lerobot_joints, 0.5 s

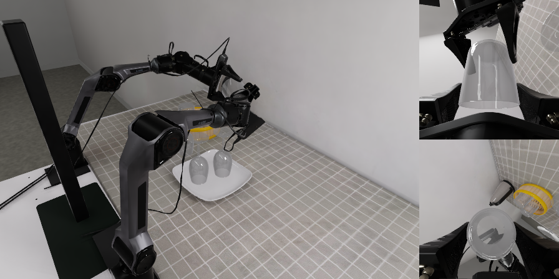R joints 7 100 -82 86 36 38, 491 -99 295, 68 69 -26, -62 35 -70, 76. L joints -22 124 -124 -61 47 -27, 507 -46 306, 41 -86 -30, -19 24 -95, 80. Camera -98 -715 684, 50 67 -54, 80 -60 1
{"right_j1.pos": 7.3, "right_j2.pos": 100.3, "right_j3.pos": -82.3, "right_j4.pos": 86.0, "right_j5.pos": 36.3, "right_j6.pos": 38.2, "right_grip.pos": 76, "left_j1.pos": -22.4, "left_j2.pos": 124.4, "left_j3.pos": -124.0, "left_j4.pos": -61.2, "left_j5.pos": 46.8, "left_j6.pos": -26.7, "left_grip.pos": 80}

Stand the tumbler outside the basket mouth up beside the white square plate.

{"right_j1.pos": 7.2, "right_j2.pos": 100.5, "right_j3.pos": -82.4, "right_j4.pos": 86.1, "right_j5.pos": 36.4, "right_j6.pos": 38.5, "right_grip.pos": 100, "left_j1.pos": -22.3, "left_j2.pos": 124.2, "left_j3.pos": -123.1, "left_j4.pos": -61.7, "left_j5.pos": 46.7, "left_j6.pos": -26.0, "left_grip.pos": 74}
